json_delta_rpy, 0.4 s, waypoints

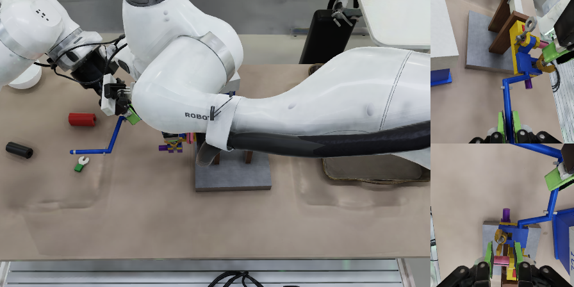R 407 72 201, 0 -1 -100, 99 12 0, 29. L 475 169 154, -38 -60 -70, -86 -5 51, 10. Camera -13 -7 858, 51 -2 -86, -1 -100 2

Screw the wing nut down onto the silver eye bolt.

{"right": {"position": {"x": 1.6, "y": 0.4, "z": -27.6}, "rotation": {"roll": 0.0, "pitch": 0.0, "yaw": -0.1}}, "left": {"position": {"x": 0.1, "y": 0.0, "z": 0.0}, "rotation": {"roll": -0.1, "pitch": -0.1, "yaw": 0.0}, "grip": 0.00}}
